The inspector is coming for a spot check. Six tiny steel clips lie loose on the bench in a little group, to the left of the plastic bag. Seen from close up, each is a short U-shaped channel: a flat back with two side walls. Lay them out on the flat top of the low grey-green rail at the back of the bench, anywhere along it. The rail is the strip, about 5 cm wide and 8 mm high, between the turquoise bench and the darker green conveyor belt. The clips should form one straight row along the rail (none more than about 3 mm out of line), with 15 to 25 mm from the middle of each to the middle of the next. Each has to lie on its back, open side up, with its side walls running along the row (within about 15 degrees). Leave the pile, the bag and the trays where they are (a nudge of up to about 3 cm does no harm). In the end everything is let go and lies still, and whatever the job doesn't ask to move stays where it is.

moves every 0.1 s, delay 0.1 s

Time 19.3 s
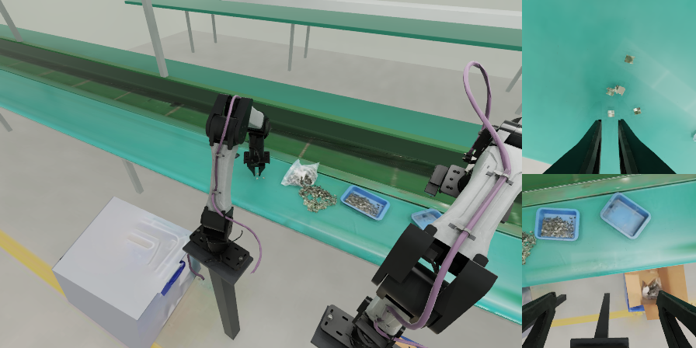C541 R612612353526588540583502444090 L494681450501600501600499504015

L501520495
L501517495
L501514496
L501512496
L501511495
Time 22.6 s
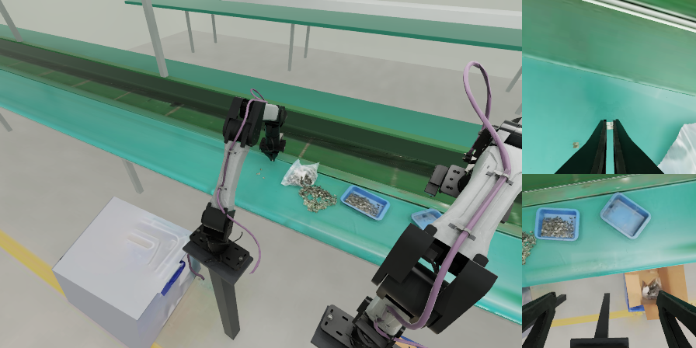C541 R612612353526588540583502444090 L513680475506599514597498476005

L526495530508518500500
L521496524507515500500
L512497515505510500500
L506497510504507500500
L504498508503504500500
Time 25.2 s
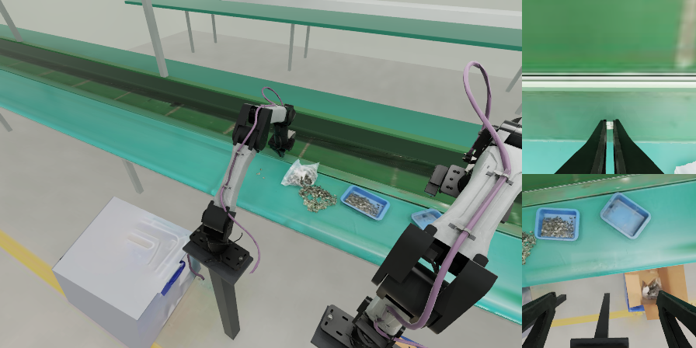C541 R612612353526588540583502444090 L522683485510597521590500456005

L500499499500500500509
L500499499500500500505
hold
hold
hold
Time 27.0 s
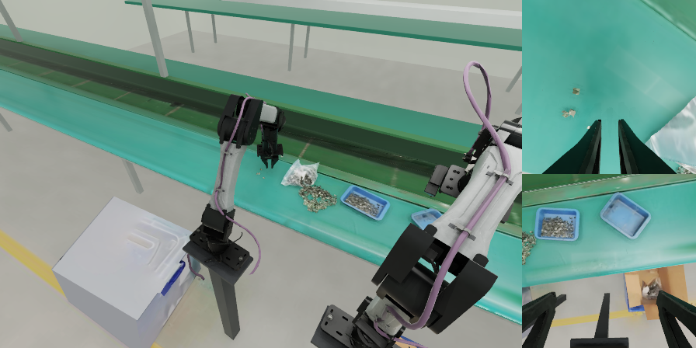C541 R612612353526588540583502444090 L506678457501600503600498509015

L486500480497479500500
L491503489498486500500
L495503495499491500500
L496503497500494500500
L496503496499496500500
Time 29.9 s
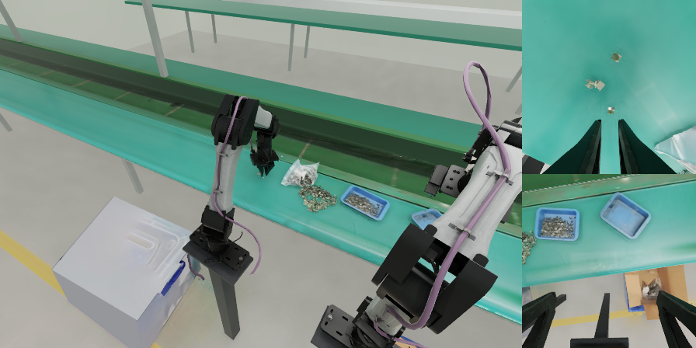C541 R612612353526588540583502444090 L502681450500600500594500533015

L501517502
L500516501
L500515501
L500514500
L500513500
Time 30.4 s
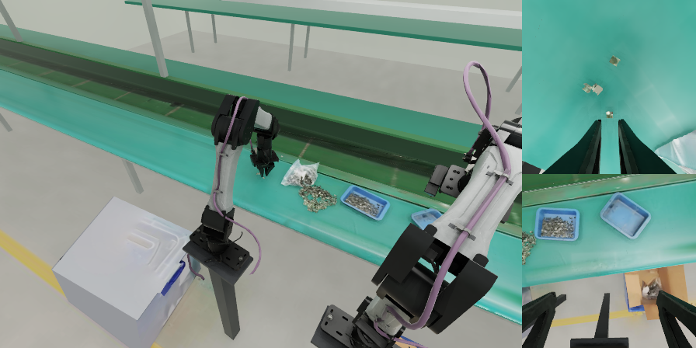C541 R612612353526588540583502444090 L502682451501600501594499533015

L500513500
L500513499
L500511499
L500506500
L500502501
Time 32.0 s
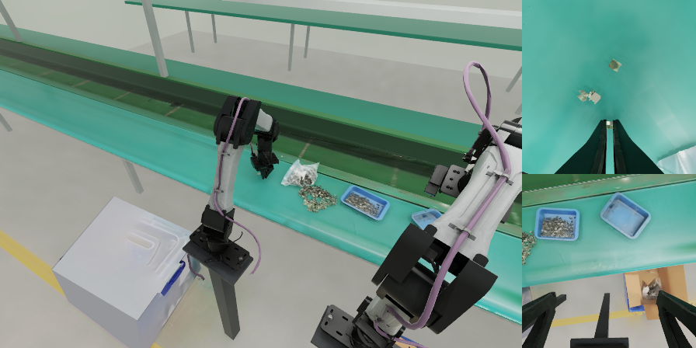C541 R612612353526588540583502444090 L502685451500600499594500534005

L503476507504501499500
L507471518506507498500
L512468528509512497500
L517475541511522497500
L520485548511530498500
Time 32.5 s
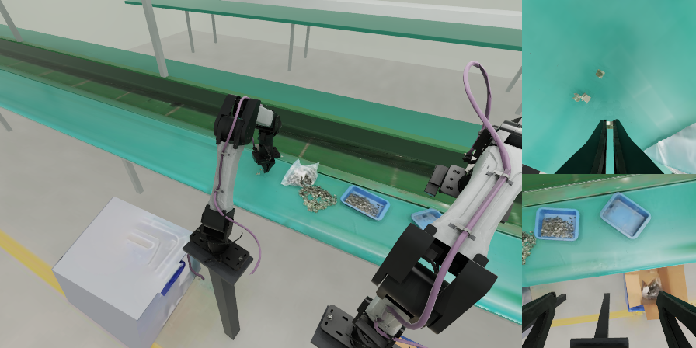C541 R612612353526588540583502444090 L504679456502600504595497530005

L522496554511538501500
L524500556511542502500
L523498553512543503500
L522496551513543503500
L518496540512537503500
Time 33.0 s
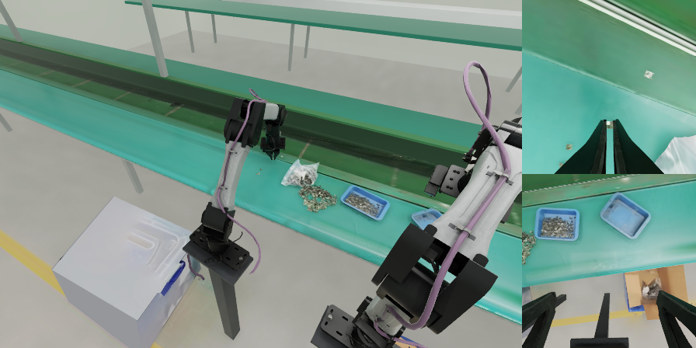C541 R612612353526588540583502444090 L512680477506599514599495488005

L515497532510531503500
L510498518507522503500
L508499511505515502500
L507499505504510501500
L507499505504507500500
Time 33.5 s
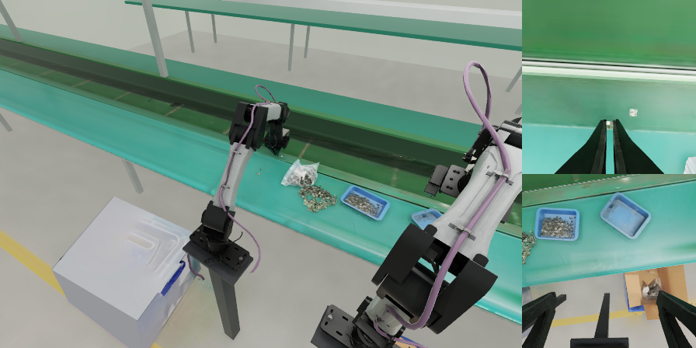C541 R612612353526588540583502444090 L516681486508598519592500461005

L506500505503505500500
L506502505503504500500
L506502505503504500500
L506500505504503499500
L506497506504503499500
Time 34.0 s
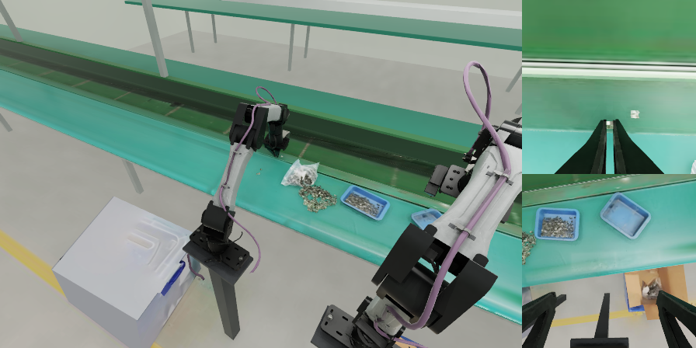C541 R612612353526588540583502444090 L516683486508598517591500459005

L506497505504503499500
L506497506504503499500
L506497506504503499500
L506497505504503499500
L504498503502502500500
L501498501
L501498501
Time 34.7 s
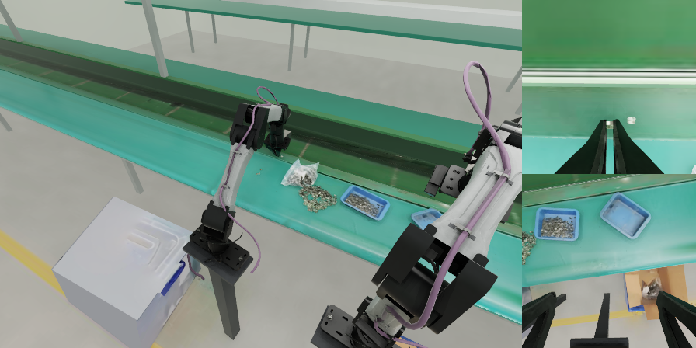C541 R612612353526588540583502444090 L517683487509598520590501457005

L501498501
L501494501
L501490502
L501490502
L500491502
L499495500
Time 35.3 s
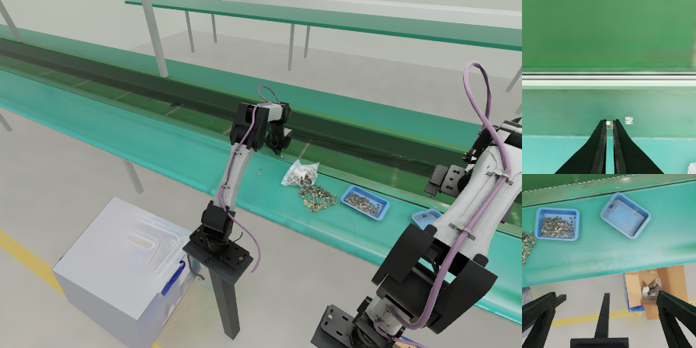C541 R612612353526588540583502444090 L518681488509597521590501456005

L498497498
L498500499
L498503499
L499506499
L498506499
L498506499
L498506499
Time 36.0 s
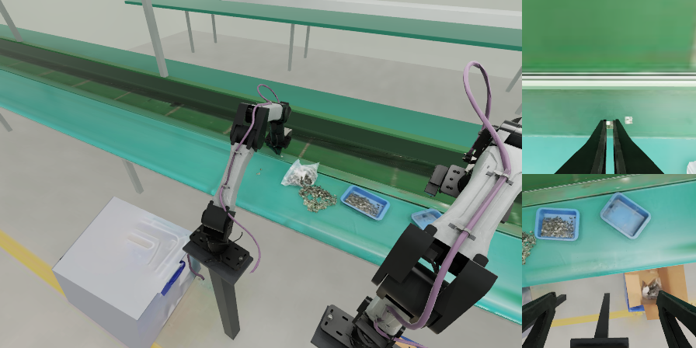C541 R612612353526588540583502444090 L518681488509597521590501456005

L498506499
L498506499
L498506499
L498505498
L499503499
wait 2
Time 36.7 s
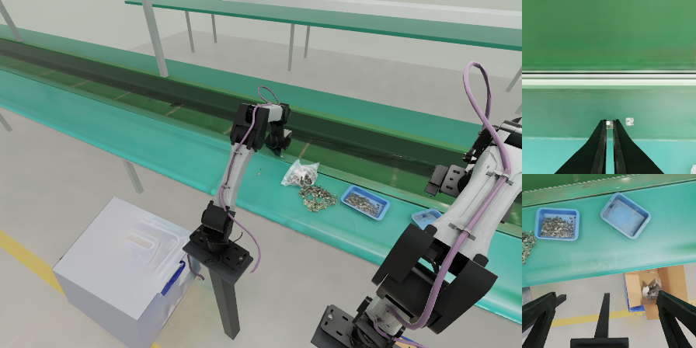C541 R612612353526588540583502444090 L517683487509598520590501456005

hold
hold
L500499501501500499514
L500499501501500499509
hold
L501499498
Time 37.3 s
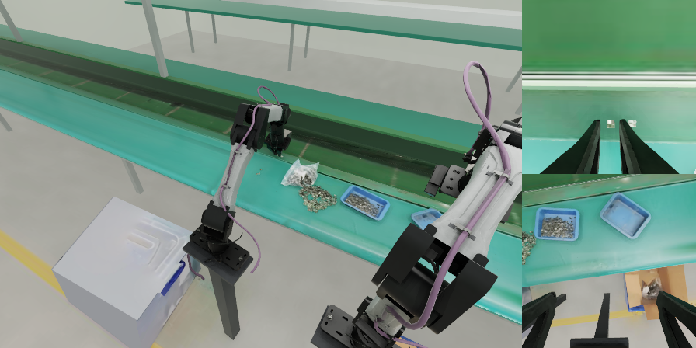C541 R612612353526588540583502444090 L517683488508597521590502456016

hold
hold
hold
L501485500501500499500
L501472501502500499500
L493468494500497499500
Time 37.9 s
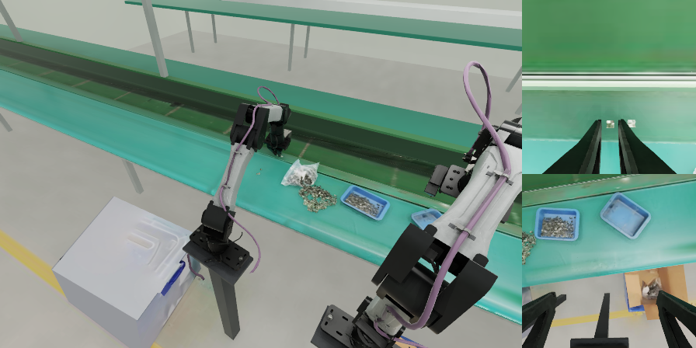C541 R612612353526588540583502444090 L517683487508597521590502456015

L486465488499495499500
L475471475495491500500
L464476464492487501500
L457483457489484502500
L456487454487482503500
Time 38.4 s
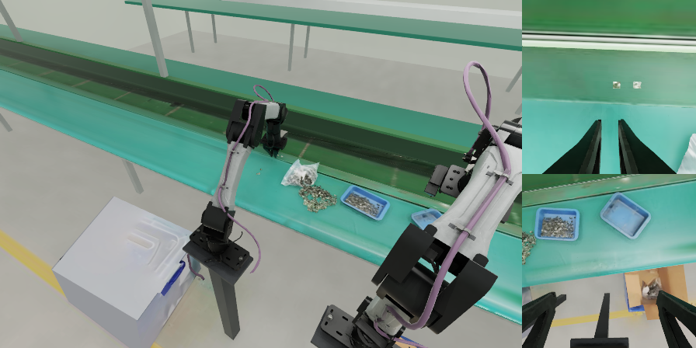C541 R612612353526588540583502444090 L511680479505599513592501462015

L465489459489484502500
L472489464491486502500
L483490477495490501500
L490491486498493500500
L495492494500495500500
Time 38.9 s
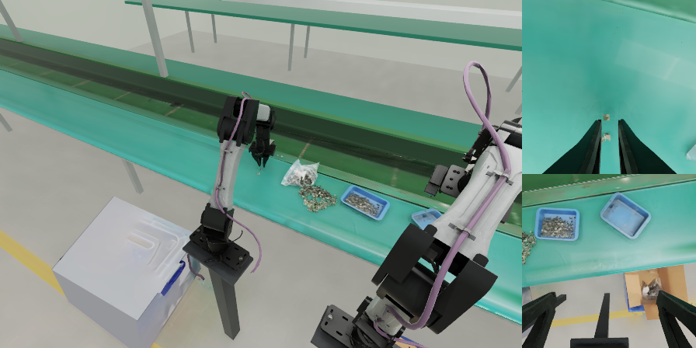C541 R612612353526588540583502444090 L499682465500600499597500476015

L496493497500496499500
L497491500501497499500
L498491500502497499500
L498491500501497499500
L498491499501497499500
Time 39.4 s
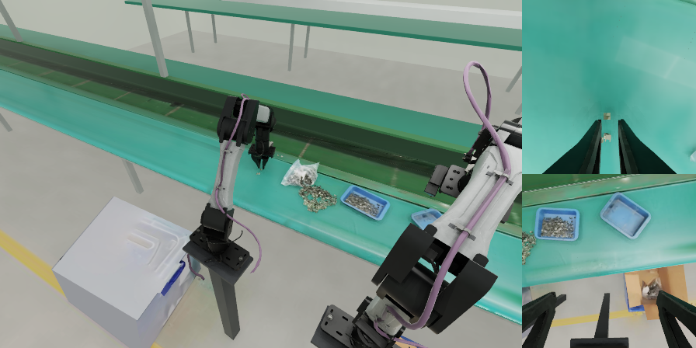C541 R612612353526588540583502444090 L499683463499600498597500477015

L498490500
L498490500
L498490500
L498490500
L498490499
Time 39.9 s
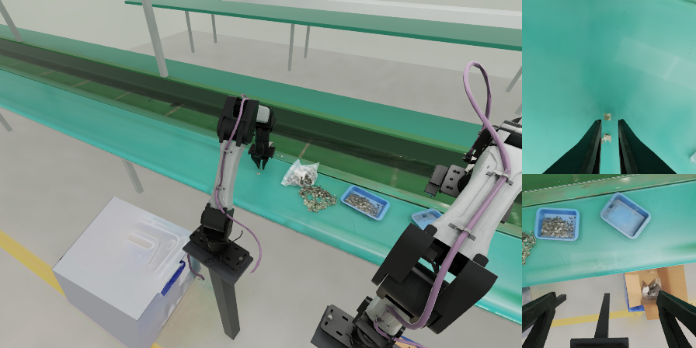C541 R612612353526588540583502444090 L499683464499600498598500478015

L499492499
L500496498
L500500497
L500502498
L500502499
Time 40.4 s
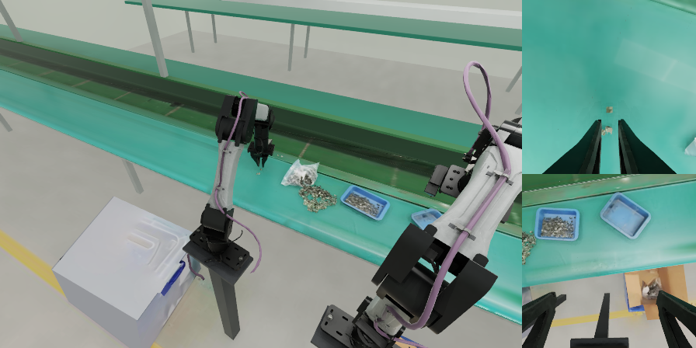C541 R612612353526588540583502444090 L498680464500600500598500480015

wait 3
L500505501
L500509501
L500511502
L501514502
L501515503
L501518502
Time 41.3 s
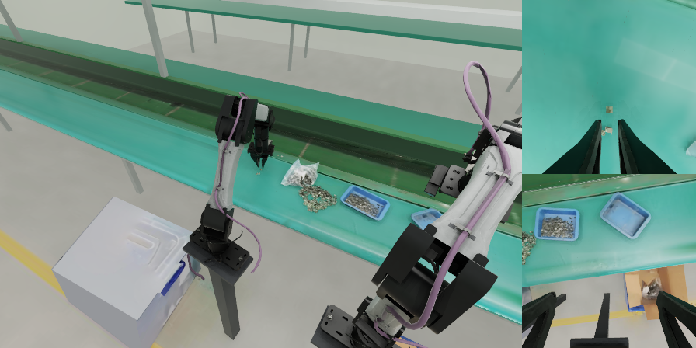C541 R612612353526588540583502444090 L498681463500600500598500480015

L500518502
L500516502
L500515501
L500513501
L500513500
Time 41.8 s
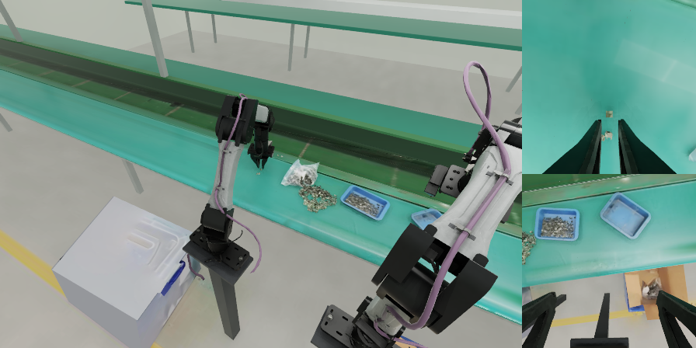C541 R612612353526588540583502444090 L498682464501600500598500480015

L500513501
L500511500
L500507500
hold
hold
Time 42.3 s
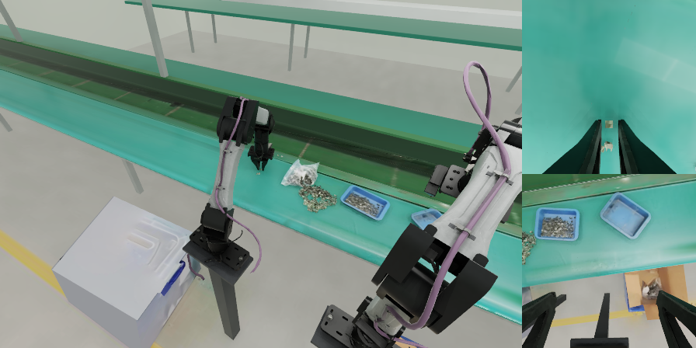C541 R612612353526588540583502444090 L498685464500600499598500480015

hold
L500500500500500500491
L500500500500500500491
L499500499
hold
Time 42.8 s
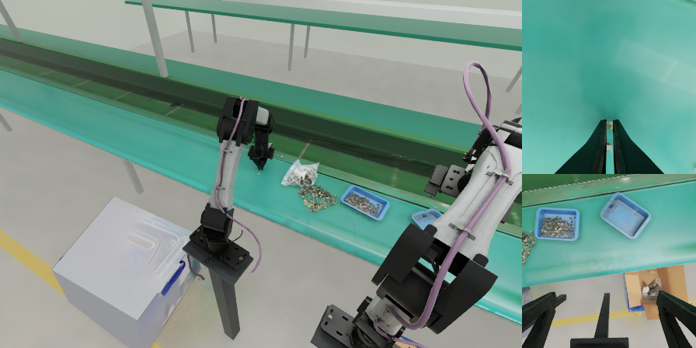C541 R612612353526588540583502444090 L498685464500600500598500480005

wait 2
L501488502501501500507
L502475506503501499500
L507470515506503499500
L513466526509506498500
L522472540513510497500
L528482546514514497500
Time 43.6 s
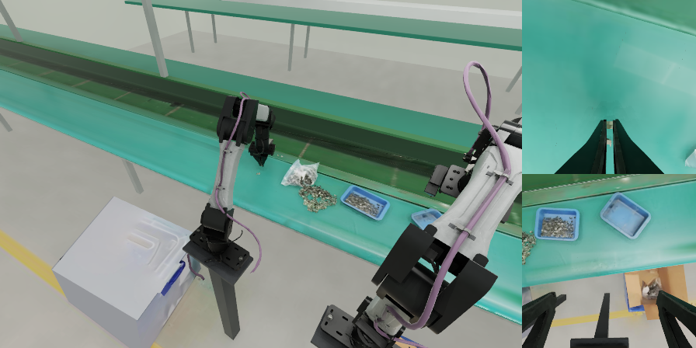C541 R612612353526588540583502444090 L500680469502600504598499478005

L531495547513516498500
L534502545512517499500
L531501540512516499500
L527496536512514498500
L519494525509510499500
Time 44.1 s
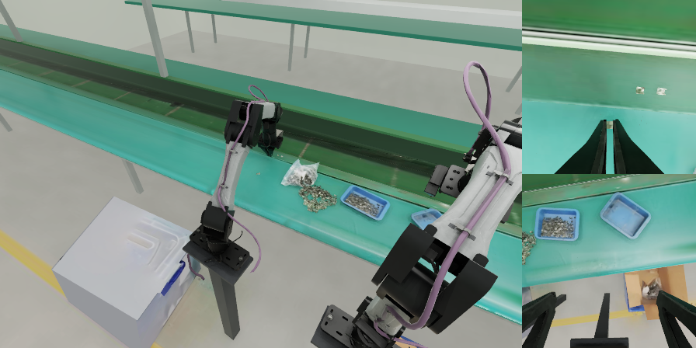C541 R612612353526588540583502444090 L509681484506599516593500463005

L513495517507506499500
L510498510505504499500
L509500507504503500500
L508502506503503500500
L507504504502503500500
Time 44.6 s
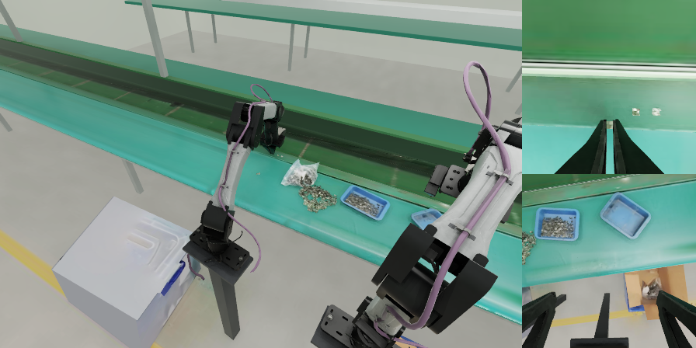C541 R612612353526588540583502444090 L511681488507598520591501459005

L507504503502503500500
L507502504502502500500
L507500504
L507499504502502500500
L507498504502502500500
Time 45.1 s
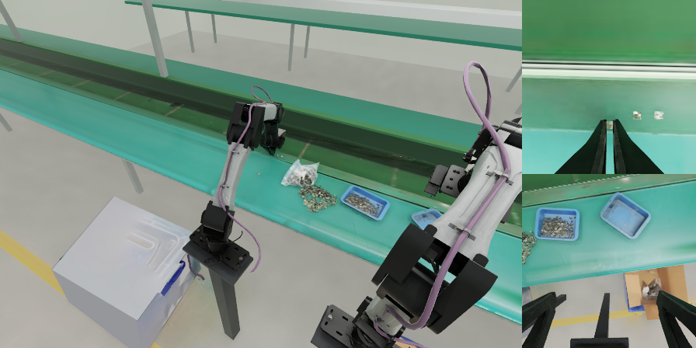C541 R612612353526588540583502444090 L511683488507598519591501458005

L507497504503502500500
L507497504503502500500
L505497504
L502498504
L499498504
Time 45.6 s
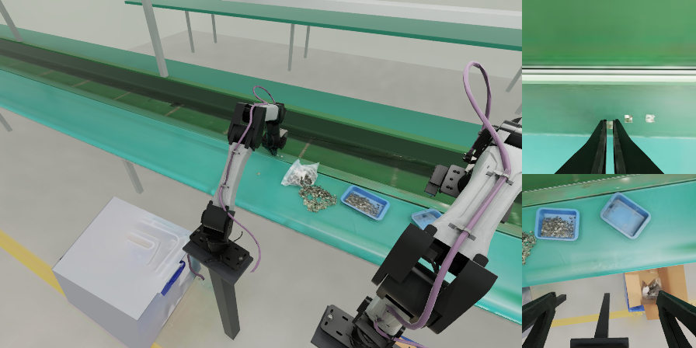C541 R612612353526588540583502444090 L513683488508598520590502457005

L499498503
L499498502
L499498501
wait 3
L500499500500500500514
L500499500500500500508
